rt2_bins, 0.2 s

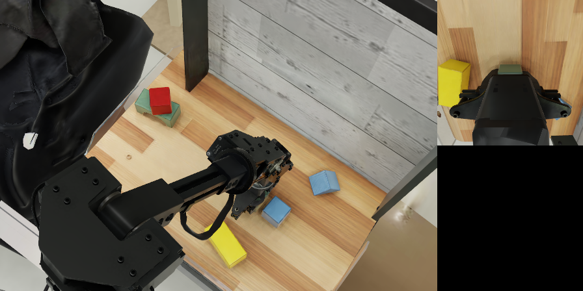R 289 -52 23, 0 0 -100, 100 -8 0, 29. Camera 86 -132 764, 29 21 -93, 58 -82 0

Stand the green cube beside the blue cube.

0 128 128 127 127 129 129 61
